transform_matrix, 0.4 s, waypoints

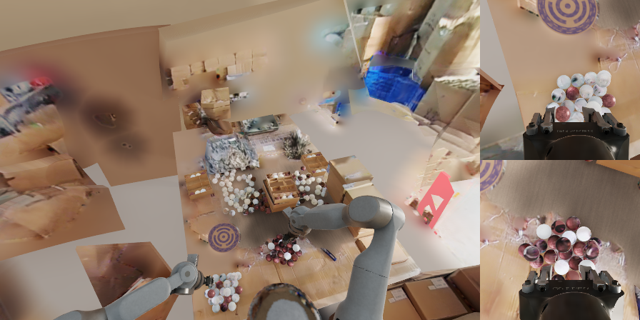R 471 -202 141, 9 4 -99, 42 -91 0, 47. L 307 218 151, 20 -18 -96, -13 -98 16, 46. Camera -51 68 1310, 70 -4 -71, -8 -100 -2
right matrix: 0.903 0.420 0.092 0.471 0.418 -0.907 0.042 -0.202 0.101 0.001 -0.995 0.141; gripper: 0.047
left matrix: 0.971 -0.129 0.203 0.307 -0.093 -0.979 -0.180 0.218 0.222 0.156 -0.963 0.151; gripper: 0.046

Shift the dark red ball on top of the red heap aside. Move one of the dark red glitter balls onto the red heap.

right matrix: 0.898 0.440 0.013 0.493 0.440 -0.898 0.006 -0.189 0.014 0.000 -1.000 0.123; gripper: 0.046
left matrix: 0.995 -0.090 0.047 0.294 -0.088 -0.995 -0.046 0.211 0.051 0.042 -0.998 0.124
